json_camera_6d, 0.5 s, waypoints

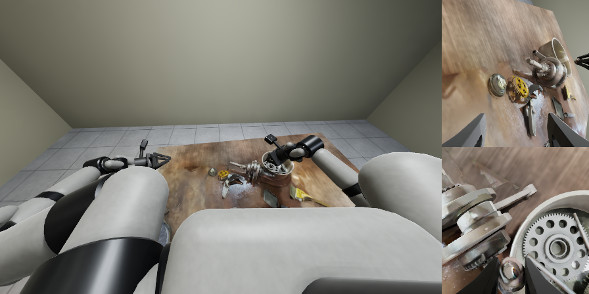R 256 65 678, -27 30 91, 81 -44 39, 18. L -263 62 635, 82 -11 56, 51 -31 -80, 45. Base. Camera 679, 0 -70 -72
{"right": {"position": [0.256, 0.065, 0.678], "rotation": [-0.516, -0.847, 0.129, 0.812, -0.436, 0.388], "gripper": 0.018}, "left": {"position": [-0.263, 0.062, 0.635], "rotation": [-0.265, -0.944, 0.195, 0.510, -0.309, -0.803], "gripper": 0.045}, "base": [0.000, 0.000, 0.000]}

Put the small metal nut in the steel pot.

{"right": {"position": [0.333, 0.037, 0.716], "rotation": [-0.594, -0.786, 0.171, 0.763, -0.483, 0.431], "gripper": 0.000}, "left": {"position": [-0.263, 0.062, 0.635], "rotation": [-0.266, -0.944, 0.196, 0.509, -0.310, -0.803], "gripper": 0.046}, "base": [0.000, 0.000, 0.000]}
